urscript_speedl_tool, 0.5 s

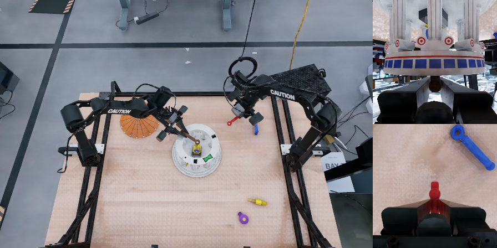R 229 956 467, -17 98 -9, 60 3 -80, 13. L -26 889 347, 76 36 -54, 58 -1 81, 13. Camera 1040, -2 91 41, 100 2 0

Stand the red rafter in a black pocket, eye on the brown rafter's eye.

speedl(in_tool([-0.046, 0.003, -0.025, 0.04, -0.06, 0.05]), a=5) # right
rq_move(255) # right
speedl(in_tool([0.000, 0.000, 0.000, 0.00, 0.00, 0.00]), a=5) # left
rq_move(255) # left
